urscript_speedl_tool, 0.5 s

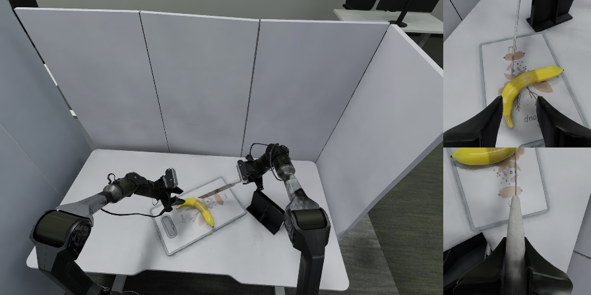R 114 775 530, -39 91 12, -27 -24 93, 14. L -140 791 458, 65 73 22, 29 2 -96, 41. Camera 929, 2 74 67, 100 -2 0

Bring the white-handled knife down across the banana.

speedl(in_tool([0.001, 0.001, -0.001, -0.01, 0.00, 0.01]), a=5) # right
rq_move(255) # right
speedl(in_tool([0.000, 0.000, 0.000, 0.00, 0.00, 0.00]), a=5) # left
rq_move(153) # left
